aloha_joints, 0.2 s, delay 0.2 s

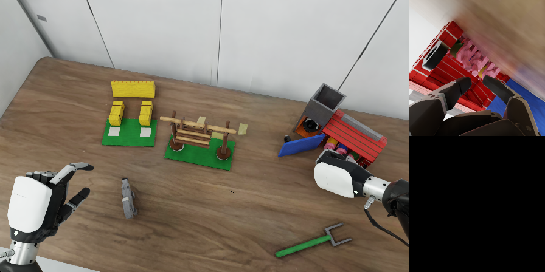R joints -44 -50 59 34 -130 -2 -45, 568 -318 42, 93 -17 -31, -6 78 -62, 14, tips -7 138 176, -5 173 171, -12 129 110, -34 125 105, -51 127 109. L joints 24 21 4 -42 55 4 2, 327 247 165, 64 -48 -60, 64 -11 76, 46, tips 55 122 171, 51 190 164, 41 132 105, 62 129 97, 78 128 96. Camera 169 -42 764, 46 10 -88, 22 -98 0
[0.418, 0.374, 0.069, -0.729, 0.967, 0.062, 0.031, 0.45, 0.055, 0.122, 0.171, 0.051, 0.190, 0.164, 0.041, 0.132, 0.105, 0.062, 0.129, 0.097, 0.078, 0.128, 0.096, -0.771, -0.876, 1.021, 0.596, -2.269, -0.039, -0.784, 0.14, -0.007, 0.138, 0.176, -0.005, 0.173, 0.171, -0.012, 0.129, 0.110, -0.034, 0.125, 0.105, -0.051, 0.127, 0.109]

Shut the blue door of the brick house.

[0.418, 0.374, 0.069, -0.729, 0.967, 0.062, 0.031, 0.49, 0.055, 0.123, 0.171, 0.051, 0.189, 0.164, 0.041, 0.132, 0.105, 0.062, 0.129, 0.097, 0.078, 0.128, 0.096, -0.632, -0.946, 0.937, 0.257, -2.176, -0.107, -0.441, 0.21, -0.007, 0.139, 0.176, -0.005, 0.173, 0.171, -0.012, 0.129, 0.110, -0.034, 0.125, 0.105, -0.051, 0.127, 0.109]
